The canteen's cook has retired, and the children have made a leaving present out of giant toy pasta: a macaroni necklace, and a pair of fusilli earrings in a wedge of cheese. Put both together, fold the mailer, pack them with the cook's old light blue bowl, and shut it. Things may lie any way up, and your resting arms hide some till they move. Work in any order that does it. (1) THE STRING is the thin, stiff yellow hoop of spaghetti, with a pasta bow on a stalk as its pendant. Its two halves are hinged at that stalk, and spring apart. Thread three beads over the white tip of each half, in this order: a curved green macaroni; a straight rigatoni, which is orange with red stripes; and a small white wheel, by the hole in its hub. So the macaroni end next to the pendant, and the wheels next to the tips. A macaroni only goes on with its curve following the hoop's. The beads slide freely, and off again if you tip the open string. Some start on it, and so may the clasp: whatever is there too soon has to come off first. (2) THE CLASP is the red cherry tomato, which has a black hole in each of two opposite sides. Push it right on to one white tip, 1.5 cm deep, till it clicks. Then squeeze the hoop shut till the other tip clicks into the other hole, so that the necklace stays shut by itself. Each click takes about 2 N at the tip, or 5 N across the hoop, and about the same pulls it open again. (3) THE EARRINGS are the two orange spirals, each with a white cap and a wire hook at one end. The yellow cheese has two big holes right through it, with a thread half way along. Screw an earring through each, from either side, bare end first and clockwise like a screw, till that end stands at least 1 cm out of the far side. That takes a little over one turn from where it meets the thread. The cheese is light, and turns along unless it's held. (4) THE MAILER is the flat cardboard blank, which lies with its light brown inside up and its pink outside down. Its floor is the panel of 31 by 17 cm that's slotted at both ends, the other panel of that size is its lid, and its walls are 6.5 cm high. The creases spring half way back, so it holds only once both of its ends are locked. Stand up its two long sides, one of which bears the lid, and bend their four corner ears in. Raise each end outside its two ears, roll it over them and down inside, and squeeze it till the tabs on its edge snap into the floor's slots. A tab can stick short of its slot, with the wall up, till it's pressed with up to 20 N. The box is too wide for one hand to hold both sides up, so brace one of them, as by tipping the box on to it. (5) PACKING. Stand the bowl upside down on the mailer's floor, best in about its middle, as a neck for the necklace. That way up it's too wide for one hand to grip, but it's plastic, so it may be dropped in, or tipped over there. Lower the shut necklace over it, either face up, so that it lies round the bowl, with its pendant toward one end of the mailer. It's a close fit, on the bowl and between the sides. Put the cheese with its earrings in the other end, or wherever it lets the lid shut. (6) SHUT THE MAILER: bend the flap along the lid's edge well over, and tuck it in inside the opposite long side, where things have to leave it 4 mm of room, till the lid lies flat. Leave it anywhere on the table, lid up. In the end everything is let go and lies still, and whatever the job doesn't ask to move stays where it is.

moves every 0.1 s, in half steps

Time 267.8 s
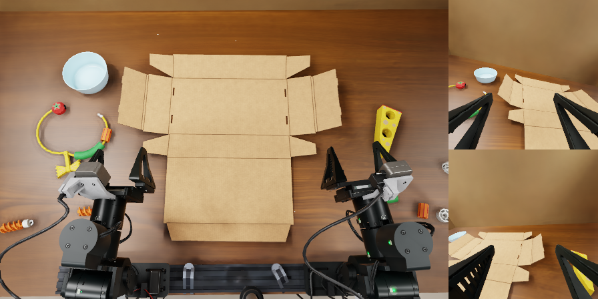C572 R562643297485502599598511514093 L451648298507508599596473495094

L479514499486496501500
L456528496472494505500
L443532495467494506500
L450518496473500509500
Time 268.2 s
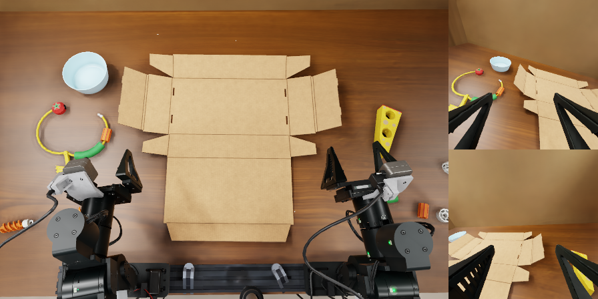C572 R562643297485502599598511514093 L439656297495526596596475512094

L468510497482508509500
L468514497477510508494
L460518497473508509494
L471506501482508509500
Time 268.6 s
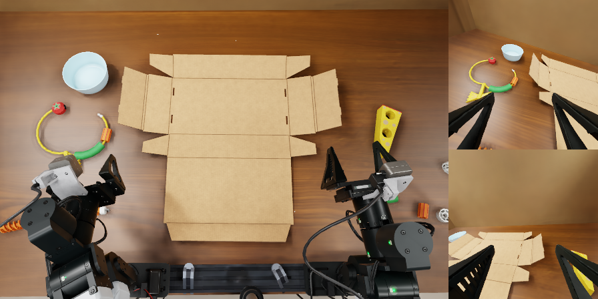C572 R562643297485502599598511514093 L431662296491541591596478519088

L467508502480508511500
L455512501476504512500
L460506504482502511500
L455510503480502511500
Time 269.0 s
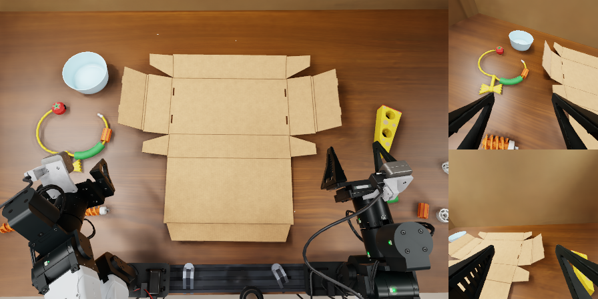C572 R562643297485502599598511514093 L423669295489556582596484524088

L443514504476500512500
L450508504480500511500
L450510504479498514500
L445508503479496515500
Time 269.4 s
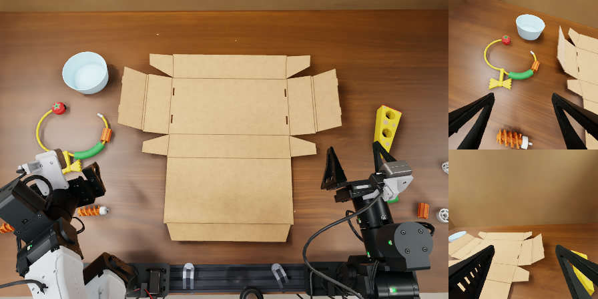C572 R562643297485502599598511514093 L417674294487567573596489527088

L439508503479494515500
L453504501487496514500
L458498504489498513500
L459494508491498513500
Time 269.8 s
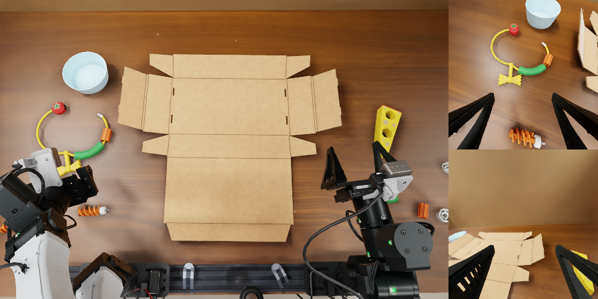C572 R562643297485502599598511514093 L411678293484575565595494530088

L459494508490496511500
L462494505492496510500
L465494507494496510500
L467494506494496510500
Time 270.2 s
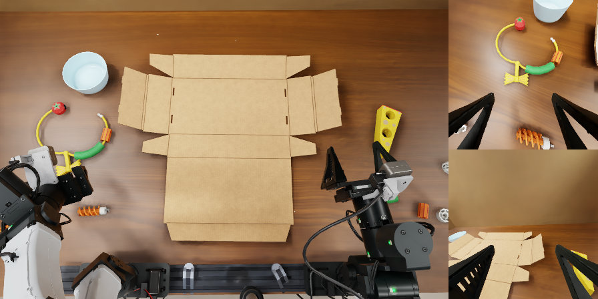C572 R562643297485502599598511514093 L408681293481578560595498532088

L469494508496496507500
L467492508496496507500
L471490509498498507500
L476486510500498508500
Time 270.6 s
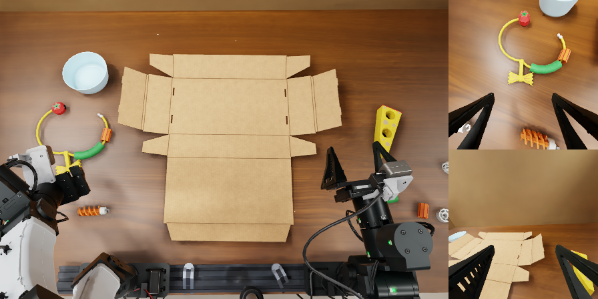C572 R562643297485502599598511514093 L406682292480580556594500533088

L482484509502500508500
L482484511503500505500
L484484510503500505500
L484484510503500505500
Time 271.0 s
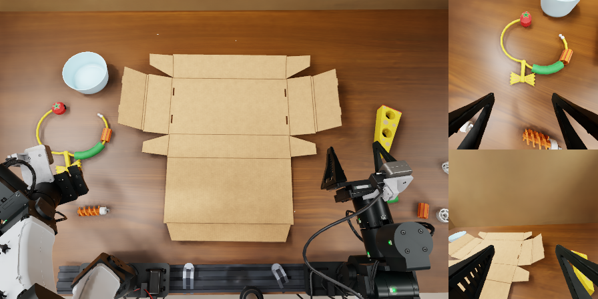C572 R562643297485502599598511514093 L404681293479580556594502533088

L488486509
L493492504
L497498503
hold
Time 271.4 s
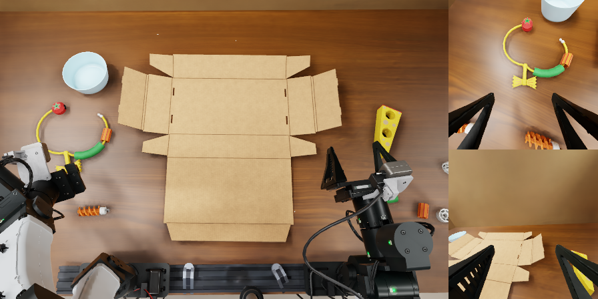C572 R562643297485502599598511514093 L403680294478579557594503533088

hold
hold
hold
L497524513498504499500
L493546522495508497500
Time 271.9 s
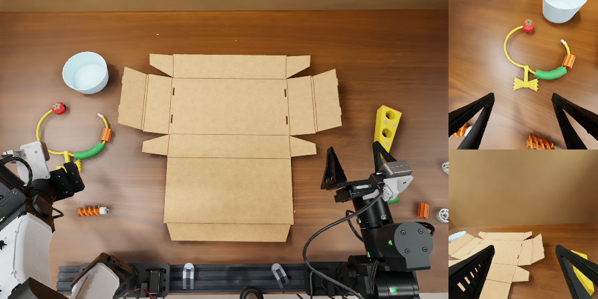C572 R562643297485502599598511514093 L402682295477579557594503533088

L495560522490510494500
L503540514493508496500
L504530516495506497500
L504526517
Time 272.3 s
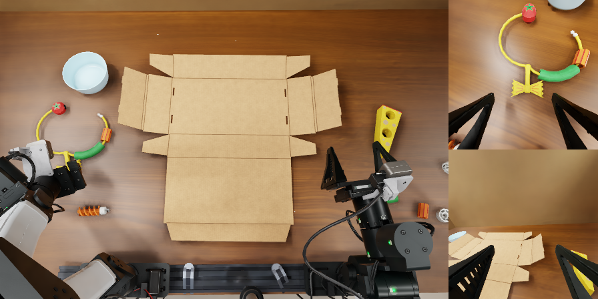C572 R562643297485502599598511514093 L400689298480581555595502531088

L507532513497504497500
L510528508497504497500
L510524508
L512524505
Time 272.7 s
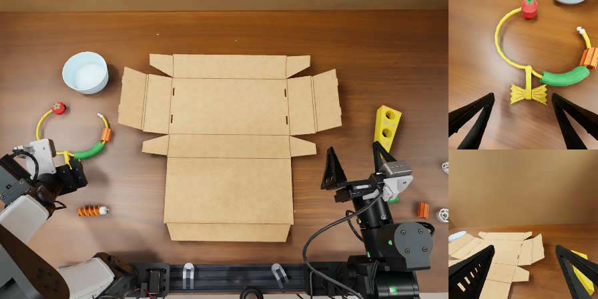C572 R562643297485502599598511514093 L399693299481581555595502530088

L512524505497502497500
L513524503495502495500
L513524503495502495500
L511516503
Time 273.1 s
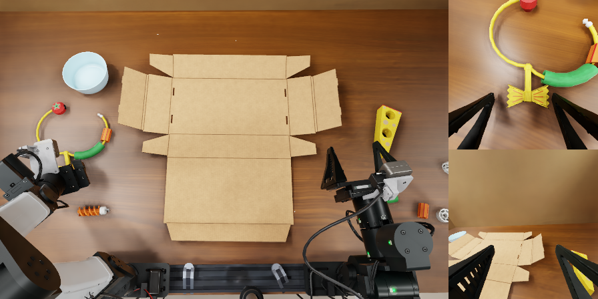C572 R562643297485502599598511514093 L399696300482583553595502530088

L509508504
L509504504
L511504503
L511504503
L511504503
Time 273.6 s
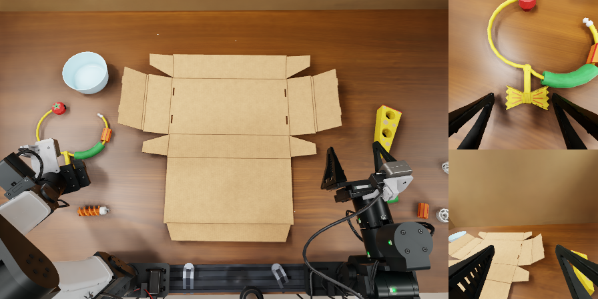C572 R562643297485502599598511514093 L400696300482583553596502529088

L508504500
L506504499
L504502499
L504502499
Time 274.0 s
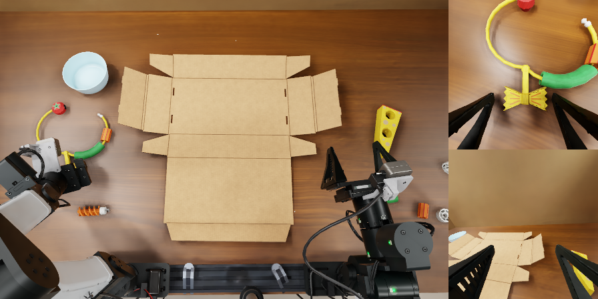C572 R562643297485502599598511514093 L400696301482583553596502529088

L503502497
L501502498
L501502498
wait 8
L501502498500500500462
L501502498500500500462
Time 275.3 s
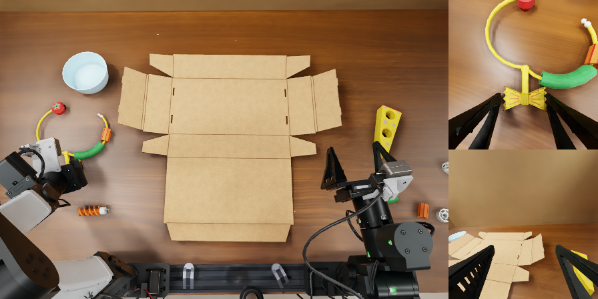C572 R562643297485502599598511514093 L400696301482583553596501529068

L501502498500500500483
L501502498500500500491
L501502498500500500491
L501502498500500498491
L504472499500502498490
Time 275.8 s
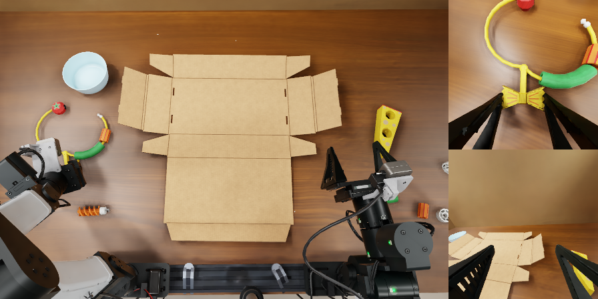C572 R562643297485502599598511514093 L400696301482583553596501529061

L506442499500504500490
L503422505
L506408517508514506490
L510394531512522507490
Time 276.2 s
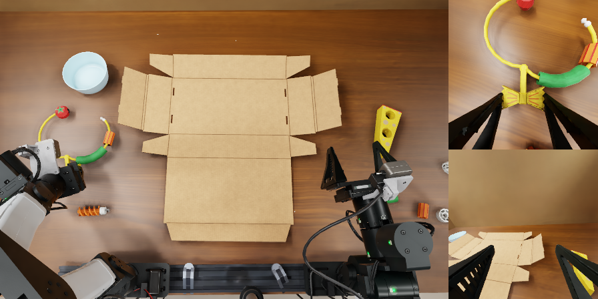C572 R562643297485502599598511514093 L405690296488587548596498528061

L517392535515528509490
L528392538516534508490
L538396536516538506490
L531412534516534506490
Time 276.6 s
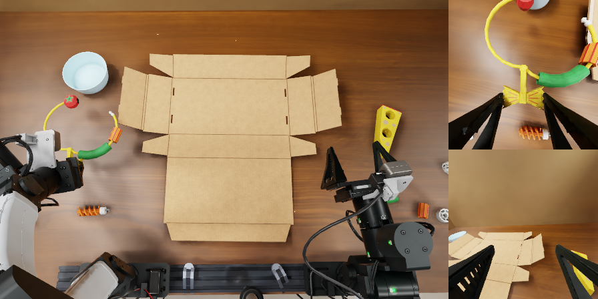C572 R562643297485502599598511514093 L410678298496587550599497514056

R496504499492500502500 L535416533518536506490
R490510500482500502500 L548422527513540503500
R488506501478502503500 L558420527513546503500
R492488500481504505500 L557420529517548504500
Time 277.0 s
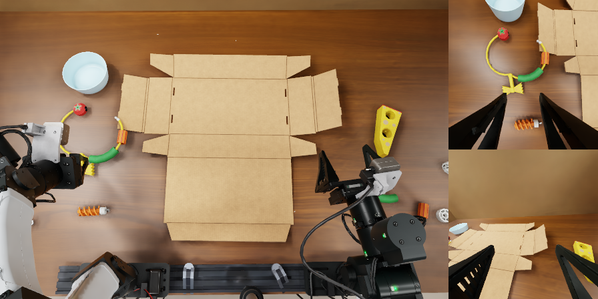C572 R560649297483515597598512515093 L419670299507586550600495495051

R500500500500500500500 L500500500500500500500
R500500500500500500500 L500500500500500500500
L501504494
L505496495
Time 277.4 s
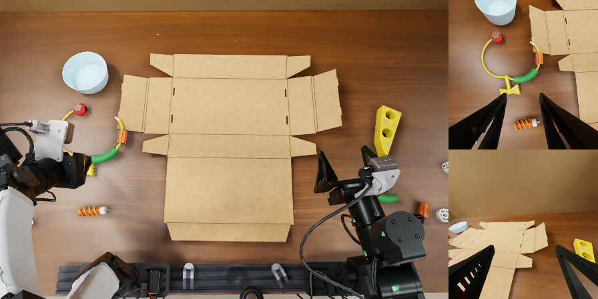C572 R559650297483516597598512515093 L420670299509586550599495491051

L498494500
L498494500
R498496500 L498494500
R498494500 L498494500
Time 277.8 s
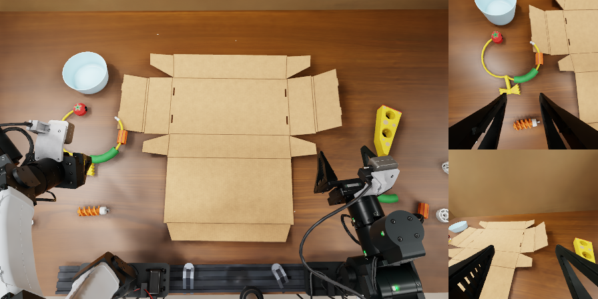C572 R559651297483517597598512515093 L420670299509586550599495491051

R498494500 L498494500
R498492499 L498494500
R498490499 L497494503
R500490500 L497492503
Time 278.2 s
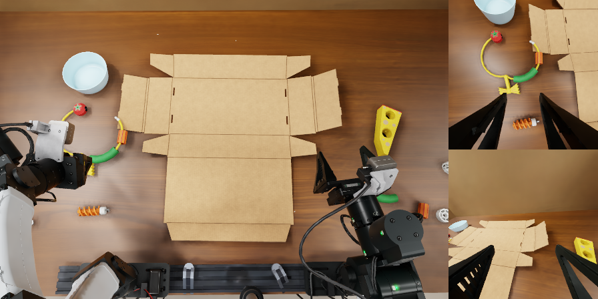C572 R559651297483518597598512515093 L420670299509586549599494491051

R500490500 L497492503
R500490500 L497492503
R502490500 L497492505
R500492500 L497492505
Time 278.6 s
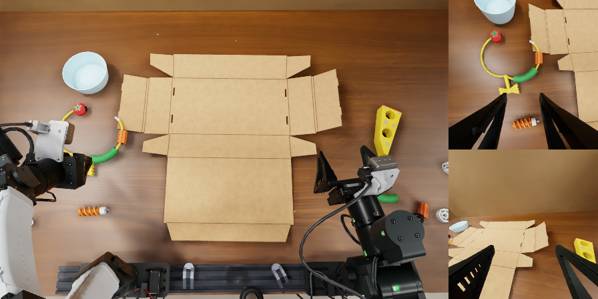C572 R559650297483517597598512515093 L420670299509586549599494491051

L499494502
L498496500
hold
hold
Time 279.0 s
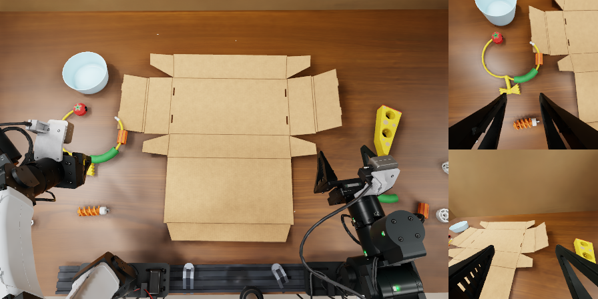C572 R559650297483517597598512515093 L420669299509586550599495491051

hold
L484522492506488499514
L467546483511476495514
L475558473508476492507
